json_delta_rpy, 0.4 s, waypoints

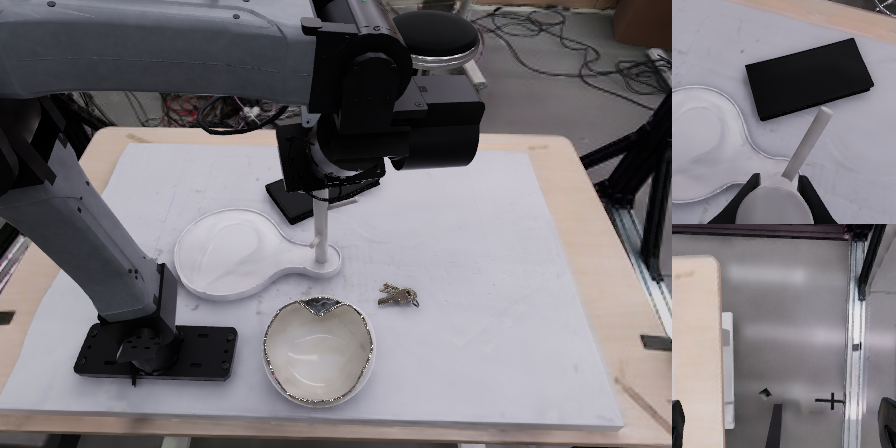R 273 -446 318, 47 0 -88, -2 -100 -1, 98. L 156 191 214, 64 18 -75, 26 -96 -1, 19. Camera -223 165 563, 63 1 -77, 3 -100 1

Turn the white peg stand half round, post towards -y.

{"right": {"position": {"x": 0.0, "y": 0.1, "z": 0.1}}, "left": {"position": {"x": 4.1, "y": 1.7, "z": -0.7}, "rotation": {"roll": 0.1, "pitch": -1.7, "yaw": 0.9}, "grip": 0.01}}
